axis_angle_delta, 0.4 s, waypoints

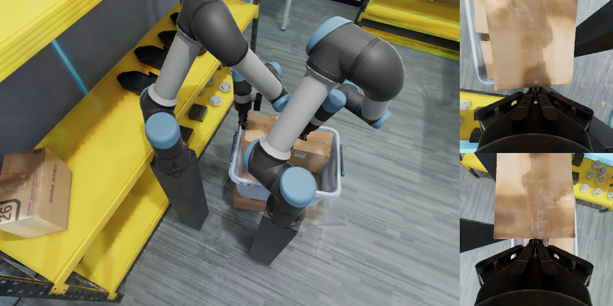R 358 -183 45, -2 28 -96, 97 24 5, 1. L 301 58 47, -16 -15 -98, -95 -23 19, 1. Camera -393 -201 1076, 45 21 -87, 43 -90 0

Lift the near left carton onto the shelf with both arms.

right position: 4.5 6.8 12.0; rotation: 0.13 0.02 -0.99 8.6; gripper: 0.0
left position: 8.3 6.8 11.8; rotation: -0.30 -0.05 -0.95 8.9; gripper: 0.0
